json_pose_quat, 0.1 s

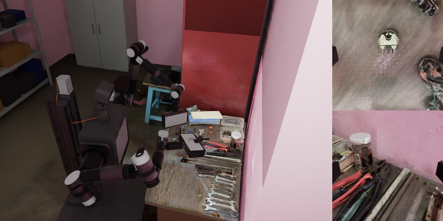R 656 -15 147, 88 41 -22, 42 -91 0, 82. L 444 169 50, 0 0 -100, 89 45 0, 82. Base. Camera 531 -1170 1146, -9 82 -56, 99 10 0
{"right": {"position": [0.656, -0.015, 0.147], "rotation": [0.135, -0.763, -0.169, -0.609], "gripper": 0.082}, "left": {"position": [0.444, 0.169, 0.050], "rotation": [0.001, -0.523, -0.852, -0.002], "gripper": 0.082}, "base": [0.000, 0.000, 0.000]}

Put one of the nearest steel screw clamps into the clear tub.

{"right": {"rotation": [0.135, -0.762, -0.170, -0.610]}, "left": {"gripper": 0.076}}
